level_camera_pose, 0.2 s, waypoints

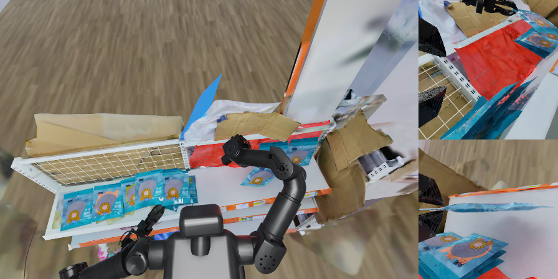R 268 1089 573, 63 77 -5, -18 21 96, 9. L -291 1240 385, 59 -8 80, -52 72 46, 46. Camera 1375, -1 83 56, 100 2 0
R567772393563577495482521596009 L427810346559492580448572546046

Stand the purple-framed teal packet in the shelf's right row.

R583777397575566500484518597000 L422813345545493589452583530047
